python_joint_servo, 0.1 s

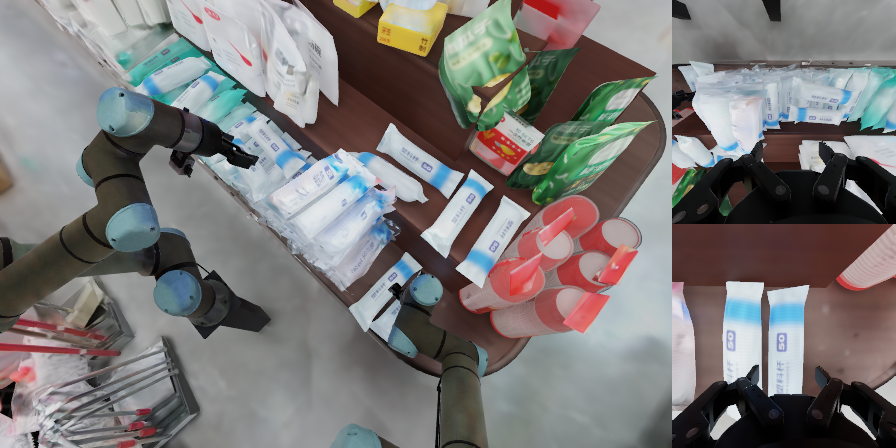R joints 109 -64 115 -141 -90 -160, 458 -87 86, 0 0 -100, 0 -100 0, 88. L joints 73 -127 113 -105 -81 -15, 377 454 525, 49 1 -87, -2 100 0, 88. Camera 236 -54 1188, 22 29 -93, 71 -71 -5
right.servo_j([1.896, -1.120, 2.010, -2.467, -1.565, -2.800])
right.gripper.move(0.088)
left.servo_j([1.280, -2.209, 1.964, -1.824, -1.422, -0.261])
left.gripper.move(0.088)

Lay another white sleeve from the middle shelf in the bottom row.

right.servo_j([1.897, -1.125, 2.009, -2.464, -1.565, -2.800])
